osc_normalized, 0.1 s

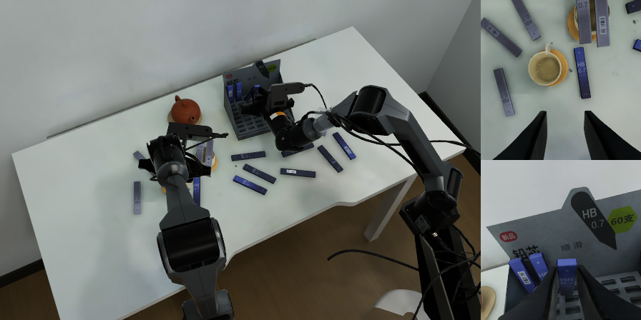R 518 -86 105, 98 -8 -20, -13 -97 -21, 17. L 331 233 159, 30 -12 -95, -54 -84 -6, 31. Camera -250 365 1123, 48 -25 -84, -46 -89 0

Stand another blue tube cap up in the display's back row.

[0.000, -0.001, -0.002, 0.000, 0.000, 0.000, 0.96, 0.000, 0.000, 0.000, 0.000, 0.000, 0.000, 0.37]
